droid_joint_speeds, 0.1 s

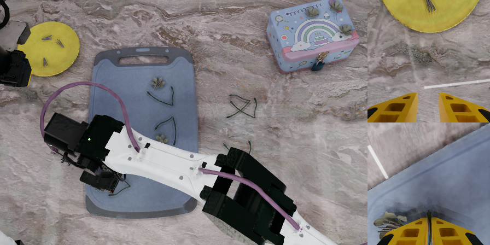R joints 65 143 123 -62 0 -2, 218 165 21, 6 13 -99, 92 -39 1, 3. L joints 9 110 91 -63 3 17, 391 354 109, 12 -2 -99, -15 -99 0, 19. Camera -1 -10 871, 36 2 -93, 1 -100 -2

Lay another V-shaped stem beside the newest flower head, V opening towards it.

[0.00, 0.00, 0.01, 0.00, 0.00, 0.00, 1.00, -0.09, 0.68, 0.92, -0.31, -0.02, 0.10, 0.80]
